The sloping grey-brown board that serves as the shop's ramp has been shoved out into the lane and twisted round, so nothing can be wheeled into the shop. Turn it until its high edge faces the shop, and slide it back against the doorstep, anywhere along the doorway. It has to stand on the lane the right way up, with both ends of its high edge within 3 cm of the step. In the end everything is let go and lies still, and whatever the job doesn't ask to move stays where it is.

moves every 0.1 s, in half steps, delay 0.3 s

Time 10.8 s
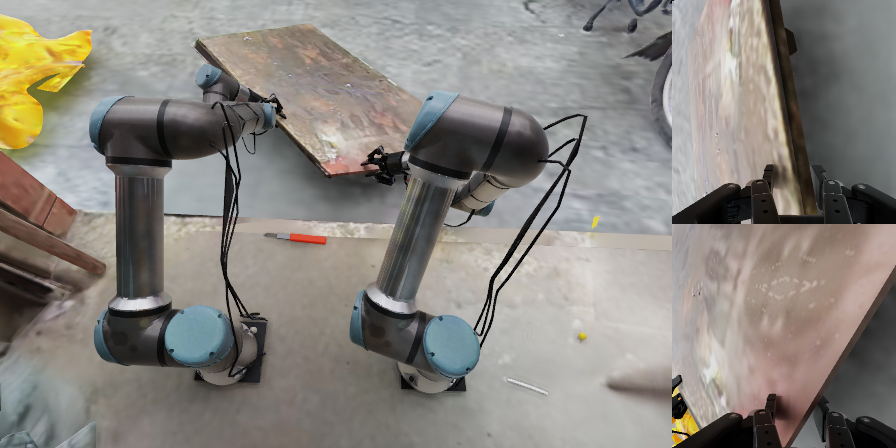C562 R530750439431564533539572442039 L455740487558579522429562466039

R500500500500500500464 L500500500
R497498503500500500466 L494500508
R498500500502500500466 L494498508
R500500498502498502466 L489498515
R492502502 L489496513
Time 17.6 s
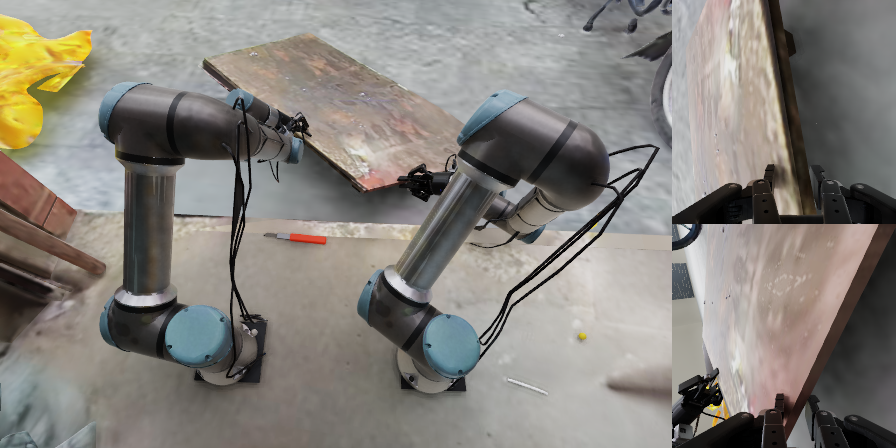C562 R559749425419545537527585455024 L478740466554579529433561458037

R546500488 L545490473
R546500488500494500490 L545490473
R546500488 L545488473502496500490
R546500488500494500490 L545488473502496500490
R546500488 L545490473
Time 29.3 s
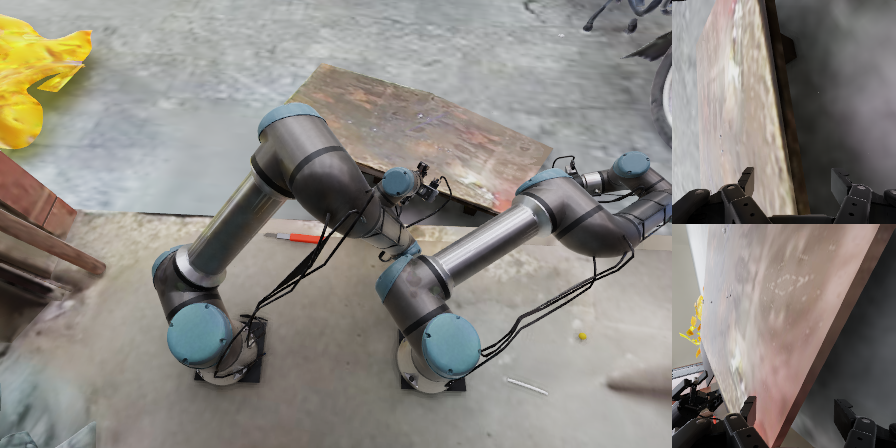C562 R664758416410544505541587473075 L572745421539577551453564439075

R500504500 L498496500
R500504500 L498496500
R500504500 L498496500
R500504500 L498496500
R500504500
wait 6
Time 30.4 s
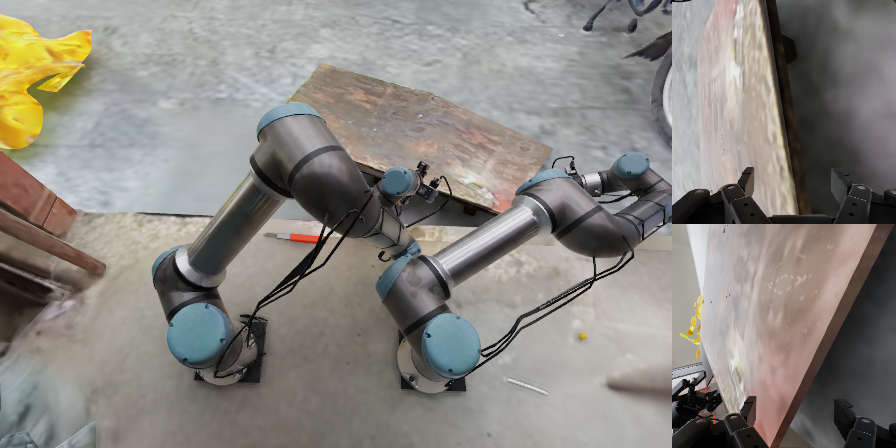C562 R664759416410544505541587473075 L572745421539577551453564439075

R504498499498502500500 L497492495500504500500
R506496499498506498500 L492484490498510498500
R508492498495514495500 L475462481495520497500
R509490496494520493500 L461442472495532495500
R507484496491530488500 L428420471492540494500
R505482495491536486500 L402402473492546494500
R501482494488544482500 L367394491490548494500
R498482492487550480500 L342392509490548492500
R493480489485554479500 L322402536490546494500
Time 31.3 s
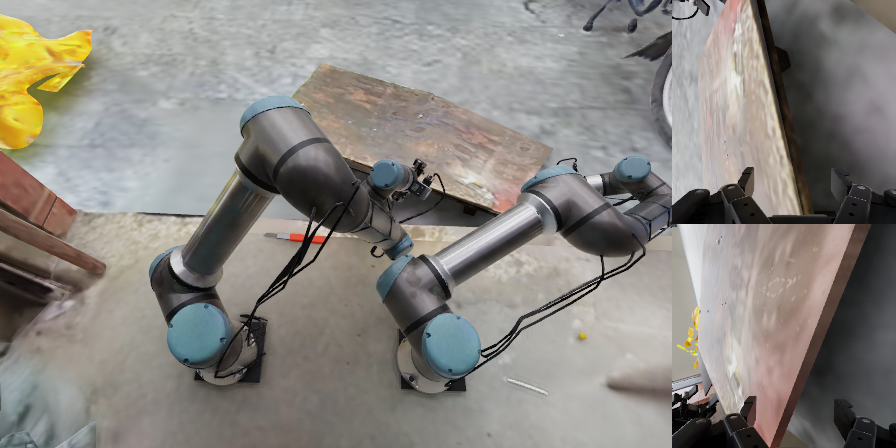C562 R665759416412546511541585467075 L567739419545577545447563444075

R489480486485556479500 L310414557492544494500
R484480485485558479500 L304430577492540494500
R482478482485558479500 L303444591492536494500
R477478481485556479500 L304456603494532493500
R472476477485554481500 L306466613494530493500
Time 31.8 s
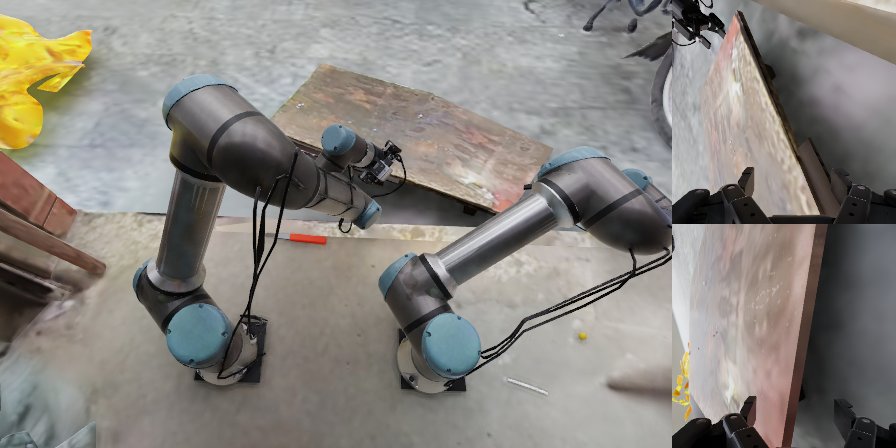C562 R665757415422556528539578451075 L544724422556578528436563455075

R468476476488548482500 L307476619494528493500
R465476473488542484500 L309486625495528495500
R461476472491534488500 L309498627495528495500
R456474469493526489500 L310504631495526495500
R466478475496516493500 L310510633495526495500
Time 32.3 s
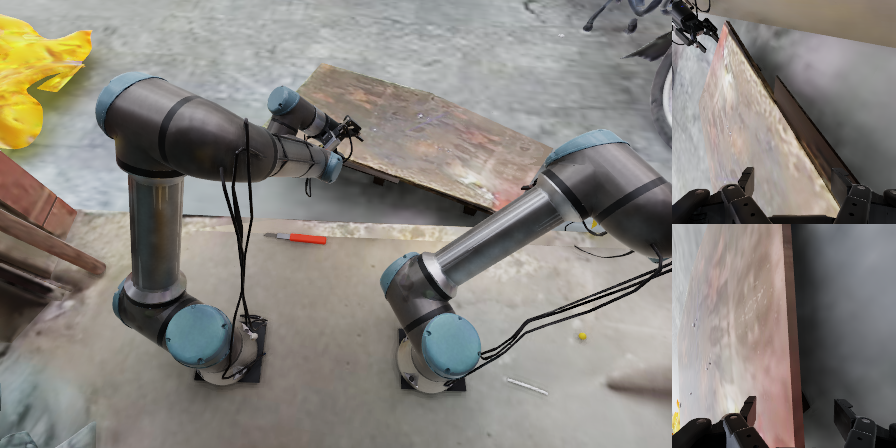C562 R662755412439566543530570435075 L514718438562577516431563464075

R476484483499510496500 L313516634495526495500
R486488491 L313522634495526495500
R493492495 L315528634495526495500
R498494498 L317536633495526495500
R498494500 L317542633495528495500
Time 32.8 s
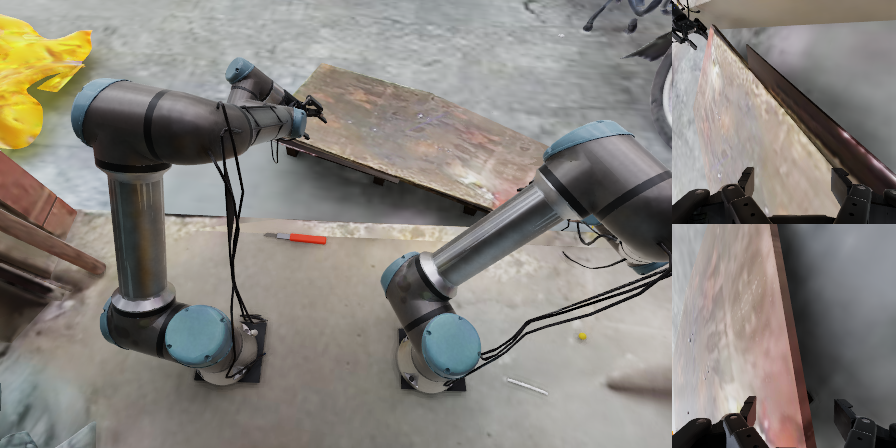C562 R656753407448571548525566429075 L483719460565576504428563473075

R500496500 L328550627493528495500
R500496500 L338556620493530495500
L367564601493526495500
L394568583495522495500
L433564556497514497500
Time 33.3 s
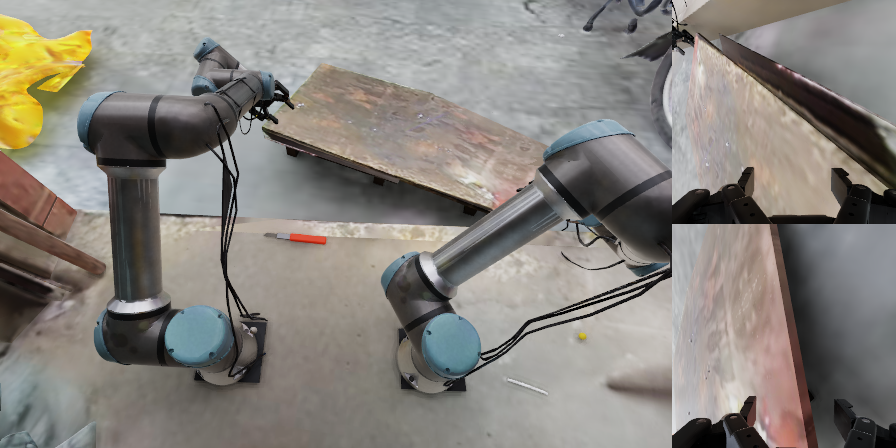C562 R656752407448571548524566429075 L459723478566575493426564481075

L465558535498510498500
L485544518
L496530509
L499518504
L500512502
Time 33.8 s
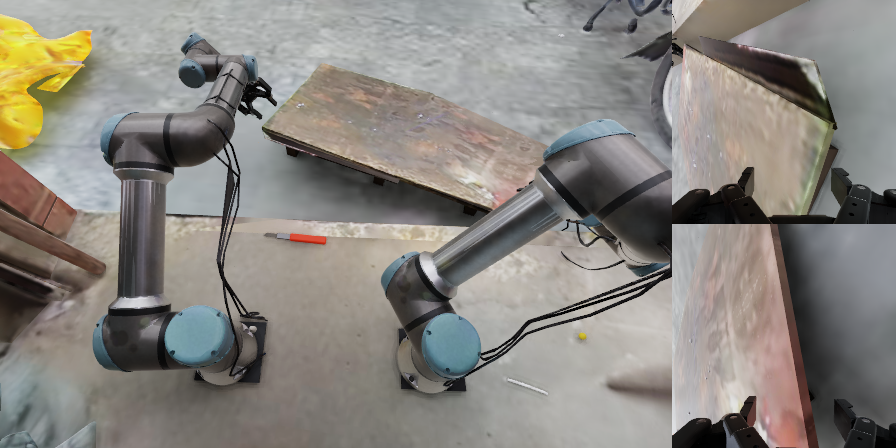C562 R656752407449571548525566429075 L444733490566573484425565487075

L500508500
L500506500
L500506500
L500504500
L500504500
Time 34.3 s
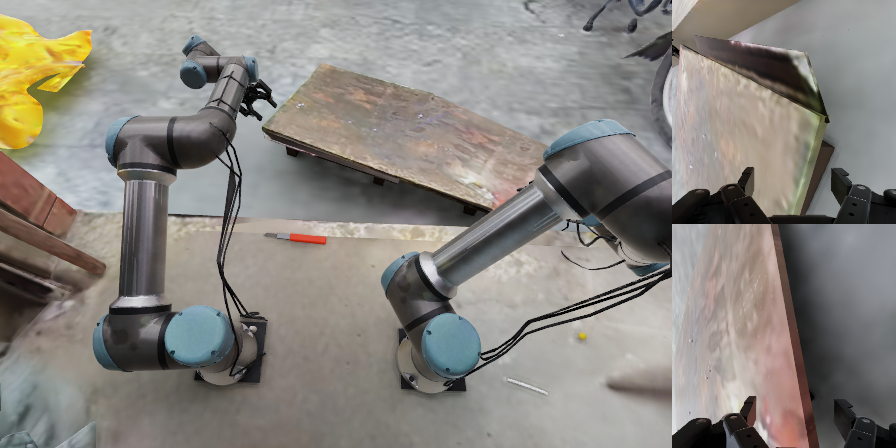C562 R656752407449571548525566429075 L444735491566573484425565488075

L500504500
L500504500
L500504500
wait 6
R494506499 L506512501
R486514501 L513524503
R479522507 L525536501
R474530512 L534546496
R474530514 L536542494
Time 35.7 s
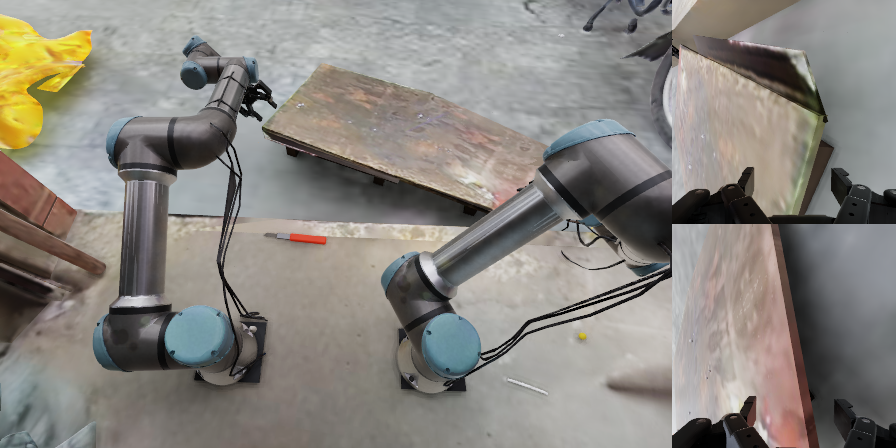C562 R656752407449571548525566429075 L444735491566573484425565488075

R478526513 L531538493
R484520510498500500480 L523526495500500500480
R487514507498500500480 L518518496500500500480
R491512504498500500472 L512512497500500500472
R493510504500500500472 L510508498500500500472
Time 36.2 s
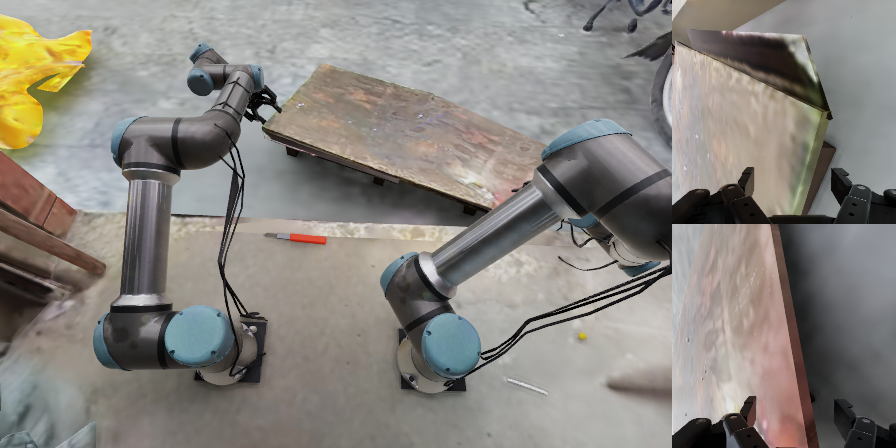C562 R653755409449571549525566429075 L448741491566573484425565488075

R494508501500500500477 L508506498500500498477
R494508501500500500485 L505506497500500498485
R496504501500500500485 L504502499500500500486
R498502500498500502487 L500502500498500500487
R498498500498500502487 L500498500498500500488
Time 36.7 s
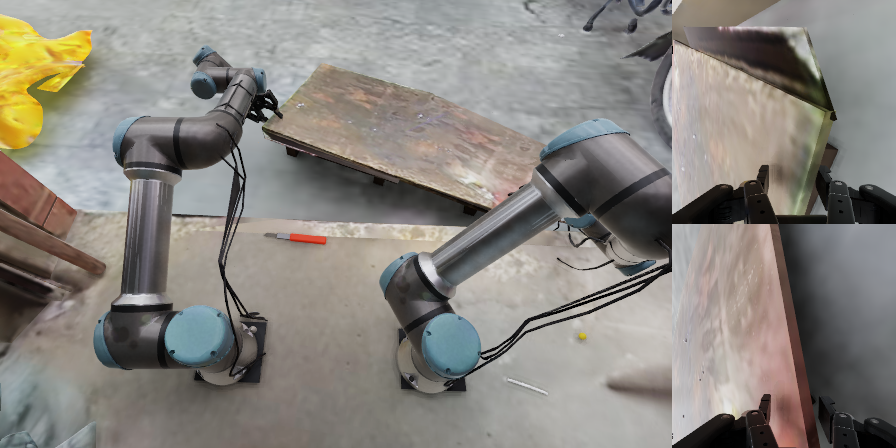C562 R652756409449571548525566429047 L450743490566573484425565488047

R500496500498500502489 L502496502498500500489
R500492502498500502484 L502492502498500500482
R500488502498500502486 L503488503498500500482
R501480504497500503467 L503480505496500501463
R501472506496500501467 L504472507496500501463
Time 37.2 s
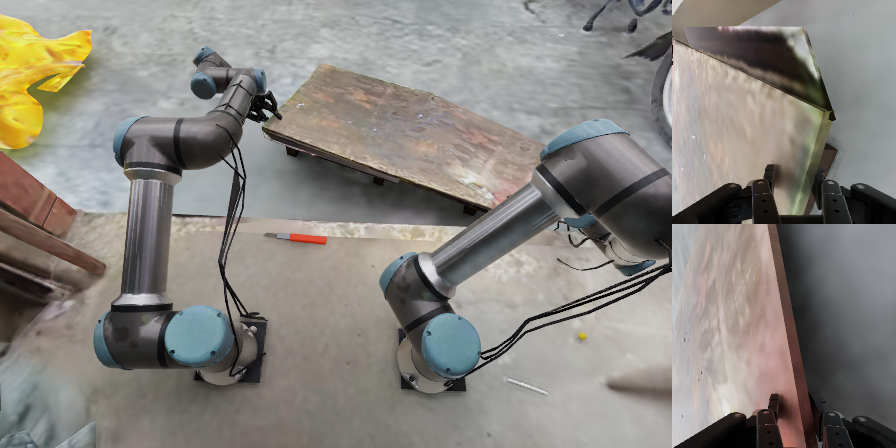C562 R652757409449571548525566429034 L449743490566573484425565487038

R504464507494500501467 L506464509495500503463
R504458509492500502490 L507456511493500504490
R504460509495500503490 L507458511493500504490
R504462507495500503490 L507460511495500503490
R503472505 L504470509
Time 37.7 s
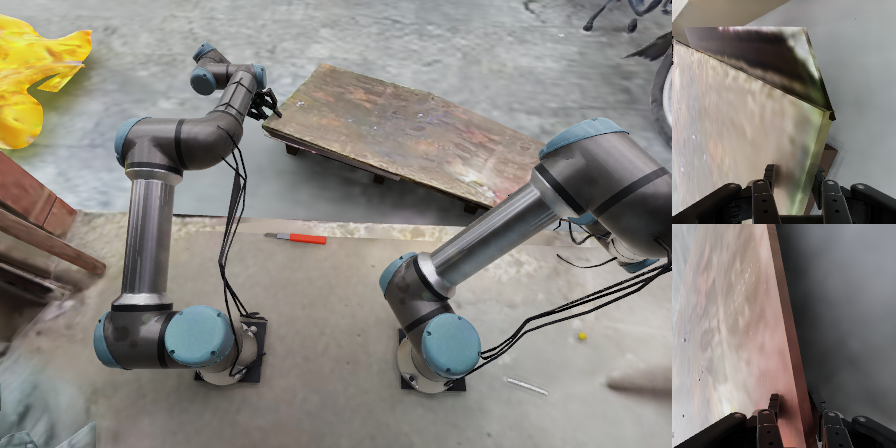C562 R652754410448571547524565427034 L450741491566573482425564486038

R503478503 L503480505
R503486503 L503486503
R502490502 L502490502
R502492502 L502494502
R502494502 L502494502
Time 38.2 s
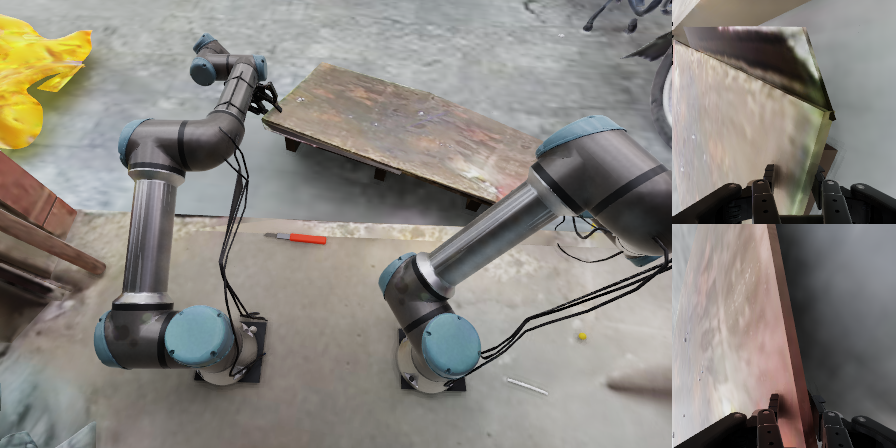C562 R652750410447572545523563426034 L450736492565574480424563484038

R500494502 L502494502
R500494502 L502494502
R500494502 L502496502
R500496502 L502496502
R500496502 L502496502
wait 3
L500498498
R500498500 L499496496
L498494490
R502498500500498500490 L497492484500498500490
R500494498498498500490 L493486477
R500492498498496500490 L490484472498496500490
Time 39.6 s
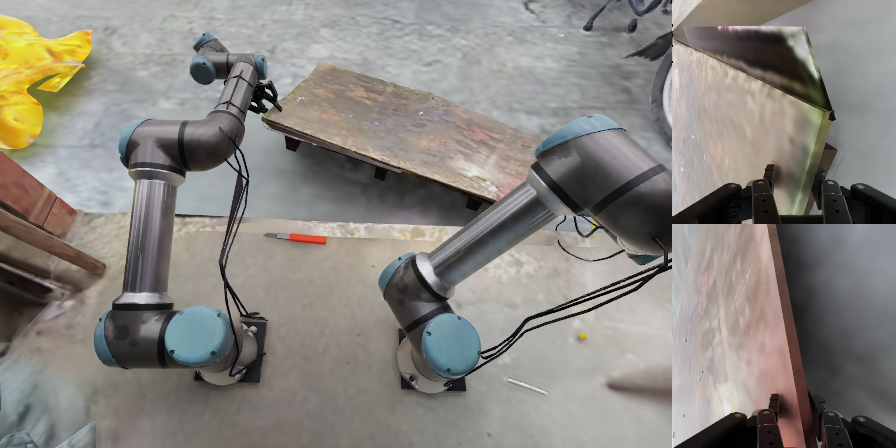C562 R653749411447572545523563426034 L450735492564574480423562484038

R498492498496496501490 L488484466
R497492497496494501490 L485484462496494501490
R497494497498494502490 L485486458498494500490
R497496497498494502490 L482488455498494500490
R495498495498494502490 L482490455500494500490
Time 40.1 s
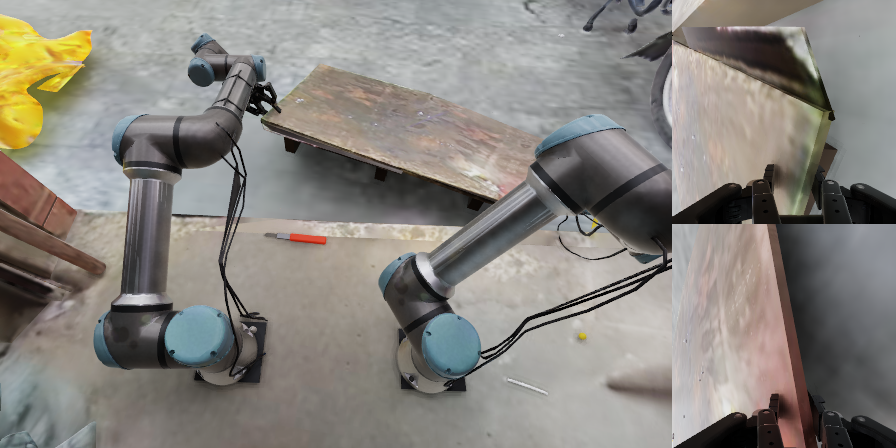C562 R653748411447572544524562426033 L449734489564574480424562483038

R495502495500494502490 L481492453500494500490
R495504495500494500490 L481494453500494500490
R495504495500494500490 L481494453500494500490
R493506495498494500490 L481494453500494500490
R493506495498494500490 L481494453500494500490
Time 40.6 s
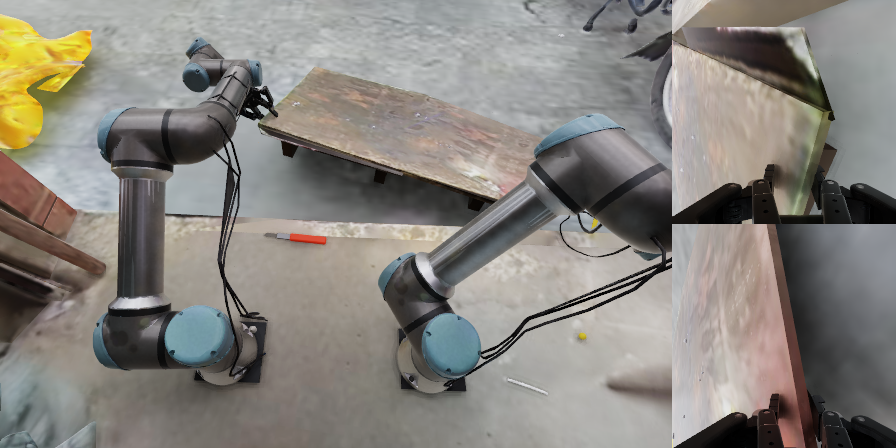C562 R653747410445572541526562426033 L447733482565574482424562480037

R493506495498494502490 L481494453500494500490
R493506495498494502490 L483494453500494500490
R492506494500494502490 L483496453500494500490
R490506494500494502490 L483496453500494500490
R490506494500494502490 L481496453500494498490
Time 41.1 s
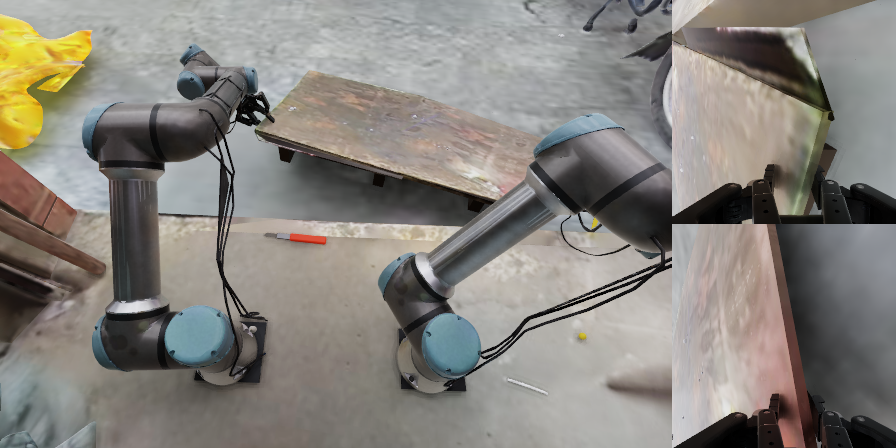C562 R653746410444573540528562427033 L445733476565574483424562478037

R490506494498494502490 L481496453500494498490
R490506494498494502490 L483494453500494498490
R490508494498494502490 L483494453500494500490
R490508494498494502490 L483494453500494500490
R488508494498494502490 L483496453500494500490
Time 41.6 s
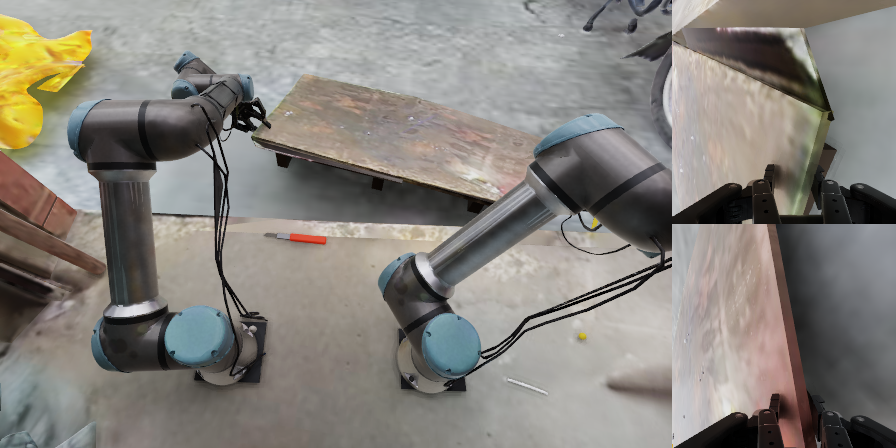C562 R653746409443573538530562428032 L442733469566574485425562476037

R488508494500494502490 L481496453500494500490
R489508496500494502490 L481496453500494500490
R489508496500494502490 L481496453500492500490
R489508496498494502490 L483496453500492500490
R488508494498494502490 L483496453500492500490
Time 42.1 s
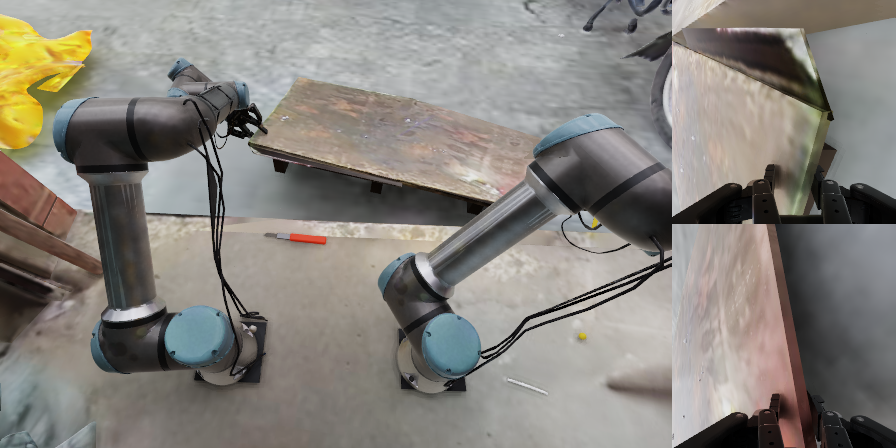C562 R652746408442573537532562428032 L440733462566574487426562474037

R487508495498494502490 L483496453500494500490
R487508495498494502490 L483496453500494500490
R487508495498494502490 L483496453
R487508495498494502490 L483496453500494498490
R487508495500494502490 L483496453500494498490
